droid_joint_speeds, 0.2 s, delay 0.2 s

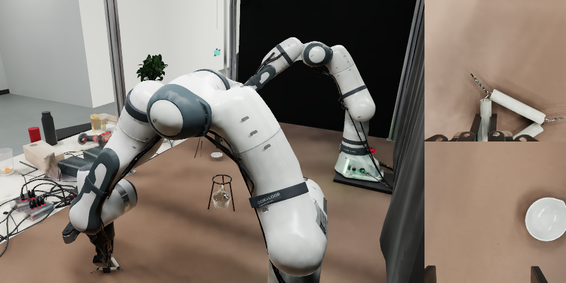R joints 13 31 9 -100 -9 130 7, 619 -299 124, 0 -4 -100, 31 -95 4, 87. L joints 11 30 -8 -122 9 151 -33, 566 557 15, -1 0 -100, 49 -87 0, 10. Camera -123 1115 757, 45 -82 -36, -87 -49 0

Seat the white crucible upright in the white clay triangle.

[-0.09, 0.24, -0.07, 0.16, -0.01, 0.08, 0.00, 0.00, 0.00, 0.00, 0.00, 0.00, 0.00, 0.00, 0.00, 1.00]
